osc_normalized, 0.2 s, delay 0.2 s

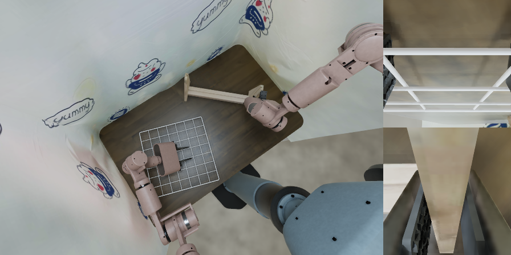R 417 -273 123, 36 -44 -82, -77 -63 0, 13. L 441 166 23, -31 -64 -71, 90 -44 0, 52. Camera 399 164 961, 14 -11 -98, -65 -76 0

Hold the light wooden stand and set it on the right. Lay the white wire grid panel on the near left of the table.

[0.000, 0.000, 0.000, 0.000, 0.000, 0.000, 0.09, 0.004, -0.001, 0.002, 0.002, 0.000, -0.001, -0.62]
